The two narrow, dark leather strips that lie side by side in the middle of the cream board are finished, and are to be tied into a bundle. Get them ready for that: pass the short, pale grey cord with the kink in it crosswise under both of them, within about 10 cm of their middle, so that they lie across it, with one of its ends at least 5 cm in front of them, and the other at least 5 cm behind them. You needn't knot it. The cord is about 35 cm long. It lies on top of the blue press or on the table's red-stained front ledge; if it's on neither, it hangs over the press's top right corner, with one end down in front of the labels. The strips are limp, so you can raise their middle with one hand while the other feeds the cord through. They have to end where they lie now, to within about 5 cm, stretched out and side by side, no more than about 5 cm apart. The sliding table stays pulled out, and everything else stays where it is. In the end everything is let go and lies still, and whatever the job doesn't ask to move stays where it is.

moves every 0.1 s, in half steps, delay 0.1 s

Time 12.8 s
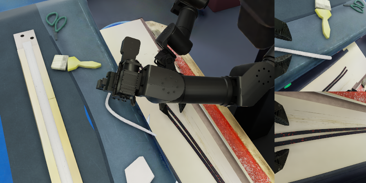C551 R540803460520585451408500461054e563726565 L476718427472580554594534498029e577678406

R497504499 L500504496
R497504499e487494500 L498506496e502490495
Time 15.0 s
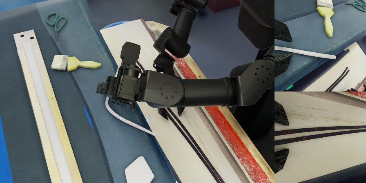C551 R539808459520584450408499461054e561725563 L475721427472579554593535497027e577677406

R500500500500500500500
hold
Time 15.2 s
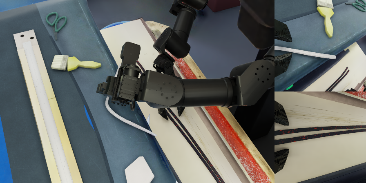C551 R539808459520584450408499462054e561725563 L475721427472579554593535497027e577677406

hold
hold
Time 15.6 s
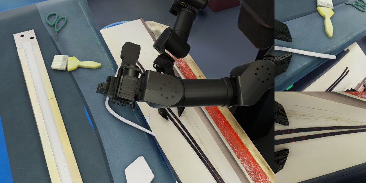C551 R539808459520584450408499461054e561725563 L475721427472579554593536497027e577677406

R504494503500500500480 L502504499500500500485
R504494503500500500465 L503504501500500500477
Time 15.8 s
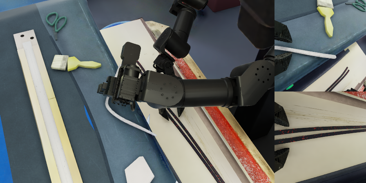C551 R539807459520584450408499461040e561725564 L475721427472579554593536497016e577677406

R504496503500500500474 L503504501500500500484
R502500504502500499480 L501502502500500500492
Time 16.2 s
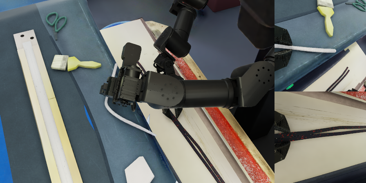C551 R539807459520584450408499461022e561725564 L476721427471579554593536497009e578678405

R500496504500500500489 L508474502502490499492
R501476502e487494509 L520452503503484501492
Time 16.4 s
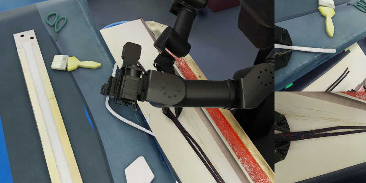C551 R539806459520584450408499461022e561725564 L477720426470579553594534502009e581679403

R500458500e483492511 L531438506503476501492
R495450496 L550456505504474503492
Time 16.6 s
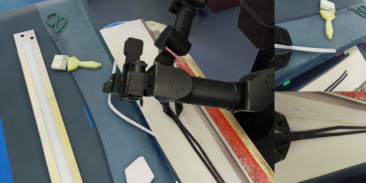C551 R540803460521584450408500462022e560724565 L480714426465579551594534511009e586681398

R496454497 L566482505504474503492
R497464499 L562500501503480501492
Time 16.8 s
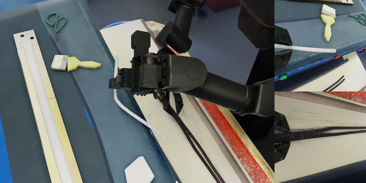C551 R540799460521584450408500461022e559724566 L486712426460578548591534522009e594684394

R495468498 L561502504503482501492
R495466498 L565504499503478501492
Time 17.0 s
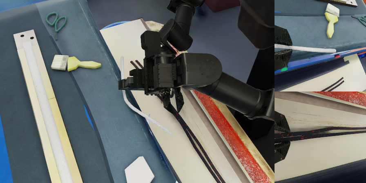C551 R540796460521584450408500461022e558724567 L492713426456578545590533529009e602687390

R494462497 L573506497503478501492
R495476498 L547504502501488502492
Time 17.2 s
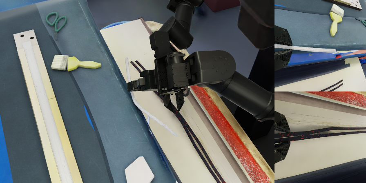C551 R540793460521584450408500461022e558723567 L499714425452577542587533537009e608688388

R495476498 L545504503500488500492
R497470499 L558504498503480501492
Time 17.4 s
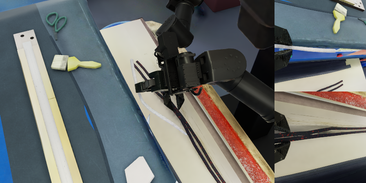C551 R540791460521584450408500461022e557723567 L503715425451577540585533541009e614689387

R495462496 L571506496503478501492
R495476496 L546506501502488499492
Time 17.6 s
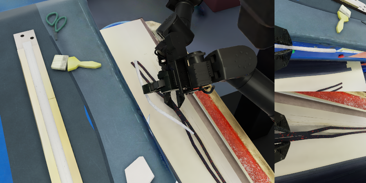C551 R540788460521584450408500461022e557723568 L510716424447577536581532549009e619690386

R495488498 L545510503503488501492
R496496500 L555514498503478501492
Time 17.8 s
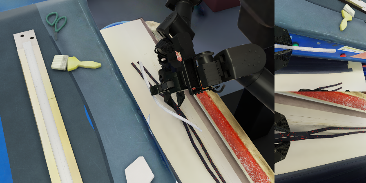C551 R540787459521584450408500461022e556723568 L513716424445576535579532553009e625691385

R496496500 L567518498502478499492
R497496499 L564524502504480498492
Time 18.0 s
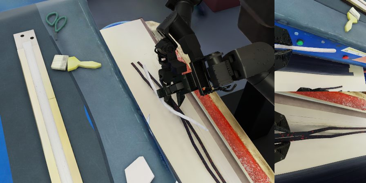C551 R540787459521584450408500461022e556723568 L520719423443576530574531560009e630693386

R497496499 L564532502504480498492
R497498499 L561534504504482498492
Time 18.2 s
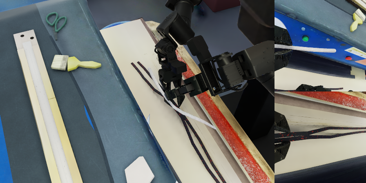C551 R540786459521584450408500461022e556722568 L526722423441577526569530566009e636695387

L556540504503484496492
L555546505503484496492
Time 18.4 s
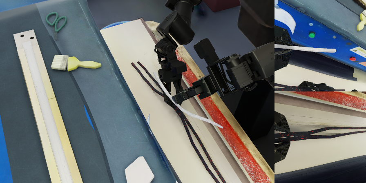C551 R540786459521584450408499461022e556722568 L532726422441577523565529570009e642698389

L553548506504486495492
L551552507503486494492
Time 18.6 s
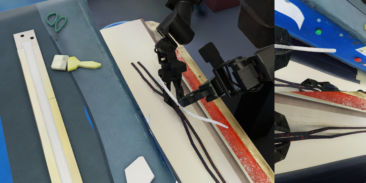C551 R540786459521584450408499461022e556722568 L538731423441578520561527574009e647700392

L548554504502484495492
L548556509504486495492
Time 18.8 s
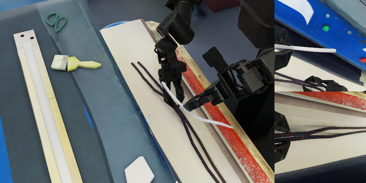C551 R540786459520584450408499461022e556722568 L542736422441579517557527578009e652703395

L532534508503492496492
L531536506503492496492
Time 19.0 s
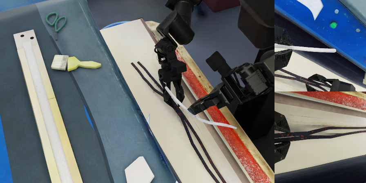C551 R540786459520584450408499461022e556722568 L546741423442580516555524580009e656704398

L536544503501488497492
L548558509504484495492
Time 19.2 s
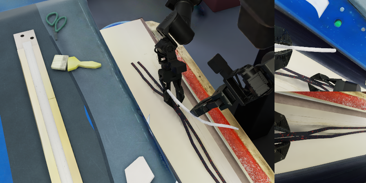C551 R540786459520584450408499461022e556722568 L549745422442580513551524582009e660706401

L529534507505490497492
L531536506504492495492e533498519
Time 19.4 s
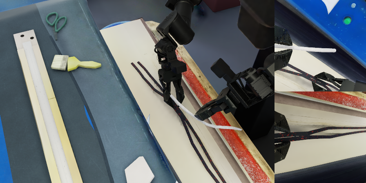C551 R540786459520584450408499461022e556722568 L553750423443581512548522585009e664707404

L535544502501488497492e542496527
L548556504502484495492
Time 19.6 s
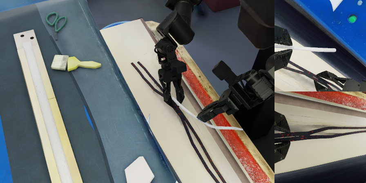C551 R540786459520584450408499461022e556722568 L556754423443581509545522587009e668707407

L531536506503490496492
L530536509504490495492
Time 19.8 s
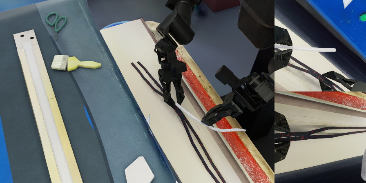C551 R540786459520584450408499461022e556722568 L560759424444582507541520589009e672707411

L535546506503486496492
L543558513504484495492
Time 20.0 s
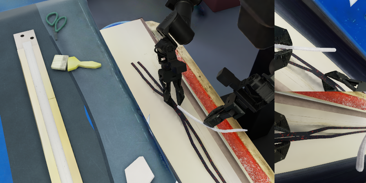C551 R540786459520584450408499461022e556722568 L563763423444583504537520591009e676707415

L544562519505486493492
L544562522507486492492
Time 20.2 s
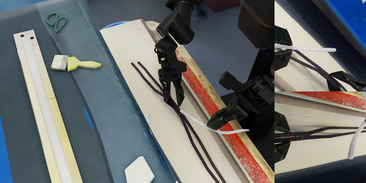C551 R540786459520584450408499461022e556722568 L568769425446584502532518593009e679707419

L539558522506486494492
L537558528508486494492
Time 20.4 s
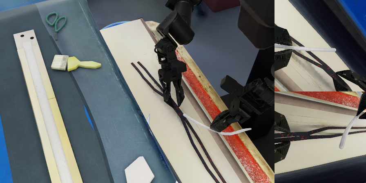C551 R540786459520584450408499461022e556722568 L571775426447585501528516595009e682707424

L538560532510486493492
L533556532510486493492
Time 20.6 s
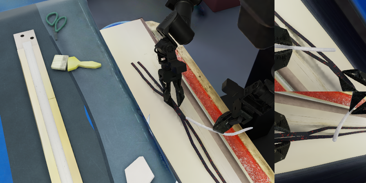C551 R540786459520584450408499461022e556722568 L575781429449586501524513596009e684708429

L532556535510486493492
L527556538508486494492
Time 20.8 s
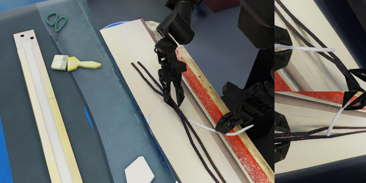C551 R540786459520584450408499461022e556722568 L579787432452588501519509598009e686709434

L527552538508488494492
L517532527507492496492
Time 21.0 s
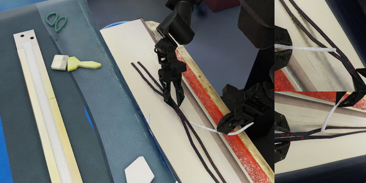C551 R540786459520584450408499461022e556722568 L582793436454589501515506599009e686709438

L512526518505492497492
L510526519505492497492
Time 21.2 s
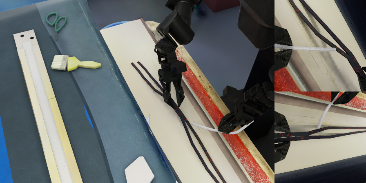C551 R540786459520584450408499461021e556722568 L583795437455589501512505599009e687710441

L511526521505494497492
L508520516504496498492
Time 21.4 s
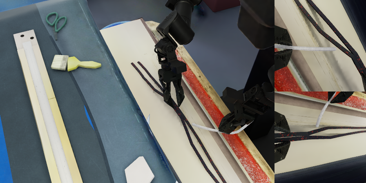C551 R540786459520584450408499461021e556722568 L585798440456590502510503599009e687710443

L507516512504496498492
L504512512
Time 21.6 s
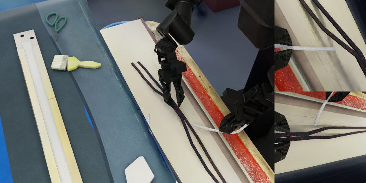C551 R540786459520584450408499461021e556722568 L586800441457590502509502600009e687710444

L500508509502496499492
L502508508
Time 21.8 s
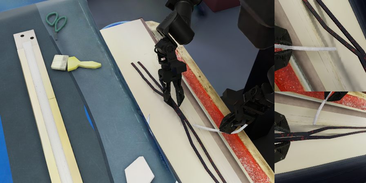C551 R540786459520584450408499461021e556722568 L587801442458591502508501600009e687710445

L498506505
L498506505503498501492
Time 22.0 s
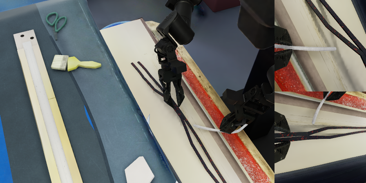C551 R540786459520584450408499461021e556722568 L587802442458591502507501600009e687710445

L501508506
L500506504
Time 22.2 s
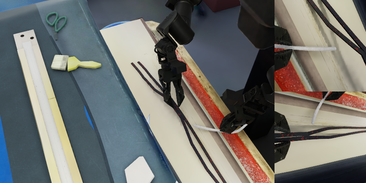C551 R540786459520584450408499461021e556722568 L587803443458591503507500600009e687710446

hold
L496498500
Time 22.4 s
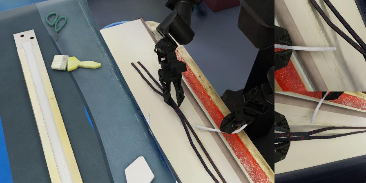C551 R540786459520584450408499461021e556722568 L588803443458591503507500600009e687710446

L496498500
L496498500
L496498500
L496498500
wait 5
L471502504500488500492
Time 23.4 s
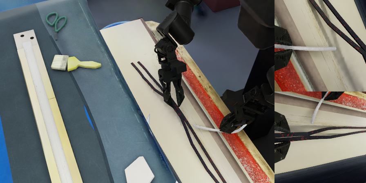C551 R540786459520584450408499461021e556722568 L587803443458591503507500600009e686711447

L442504511500480500492
L440502514501484502492
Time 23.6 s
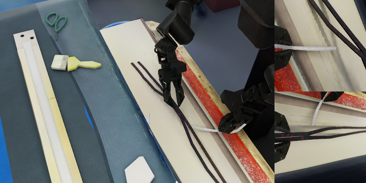C551 R540786459520584450408499461021e556722568 L582804444458591500499500600009e683714450

L438502511499482503492
L432504509499478503492
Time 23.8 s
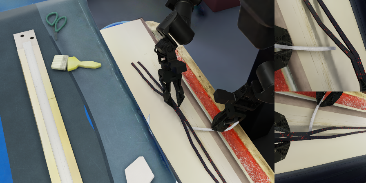C551 R540786459520584450408499461021e556722568 L577804444458591496493501600009e677719456

L442502511501484502492e448532521
L447504503500486504492e458524507
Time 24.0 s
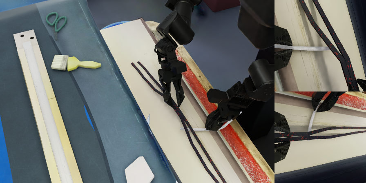C551 R540786459520584450408499461021e556722568 L570804446457590494486500599009e672722459

L450504495498486505492
L453504500500488504492
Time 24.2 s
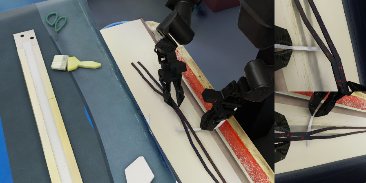C551 R540786459520584450408499461021e556722568 L565804446456589491481500598009e668724460

L470502500499492503492
L476504497499494503492e487506489
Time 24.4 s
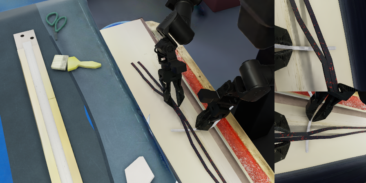C551 R540786459520584450408499461021e556722568 L561804446455589490478500597009e665725462

L478504496499494503492e490506481
L478504489497494504492
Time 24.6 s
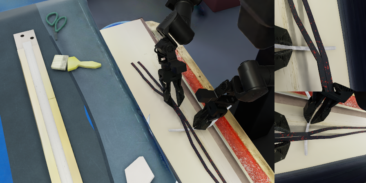C551 R540786459520584450408499461021e556722568 L559805446454588489475500597009e663726461

L484504495499494503492
L490504498
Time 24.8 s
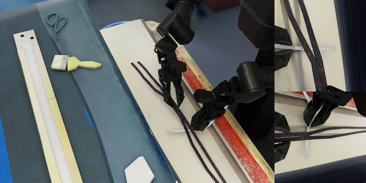C551 R540786459520584450408499461021e556722568 L557805446453588488473499596009e662727461

L488502495499496503492e497504474
L490502494e498504467
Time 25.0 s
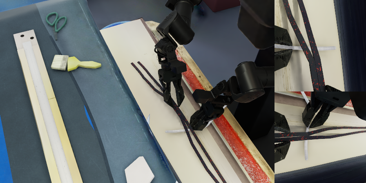C551 R540786459520584450408499461021e556722568 L555804446452587487471498596009e662727460

L493506490497498499492
L489502497498496501492
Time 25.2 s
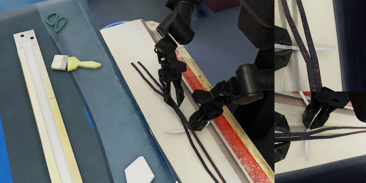C551 R540786459520584450408499461021e556722568 L555805445453587486471500596009e661727458

L491502500e498502479
Le502500474
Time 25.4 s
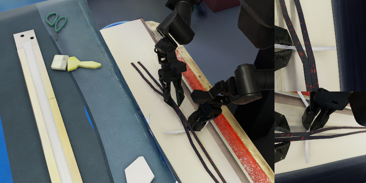C551 R540786459520584450408499461021e556722568 L553805446452587486469499595009e661728457

L502504492
hold
